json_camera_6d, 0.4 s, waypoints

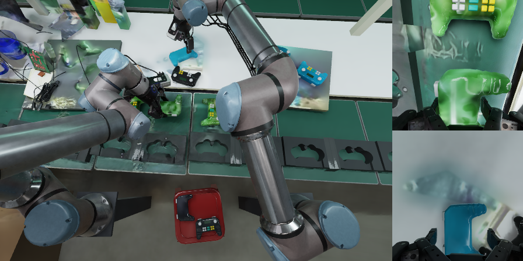R -57 -422 858, -2 32 95, 45 85 -28, 88. L -134 -98 753, 36 33 87, 5 -94 33, 72. Camera 757, 0 -33 -94
{"right": {"position": [-0.057, -0.422, 0.858], "rotation": [0.895, -0.416, 0.163, 0.446, 0.852, -0.276], "gripper": 0.088}, "left": {"position": [-0.134, -0.098, 0.753], "rotation": [-0.932, 0.077, 0.355, 0.048, -0.942, 0.331], "gripper": 0.072}}

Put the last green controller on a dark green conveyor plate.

{"right": {"position": [-0.070, -0.415, 0.858], "rotation": [0.884, -0.438, 0.164, 0.468, 0.839, -0.279], "gripper": 0.088}, "left": {"position": [-0.134, -0.098, 0.753], "rotation": [-0.932, 0.077, 0.355, 0.048, -0.942, 0.331], "gripper": 0.031}}
